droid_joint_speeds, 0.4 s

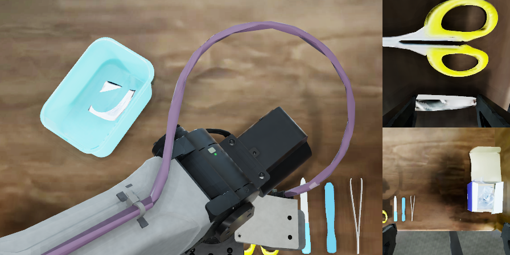R joints 15 75 92 -80 8 13, 275 -260 309, 46 -2 -89, -1 -100 2, 90. L joints -50 119 79 -50 0 41, 243 28 15, 0 1 -100, -100 1 0, 51. Camera 148 -2 700, 30 8 -95, 2 -100 -8

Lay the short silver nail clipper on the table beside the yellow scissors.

[0.00, 0.00, 0.00, 0.00, 0.00, 0.00, 0.00, -0.01, 0.00, -0.03, 0.03, 0.00, 0.01, 0.31]
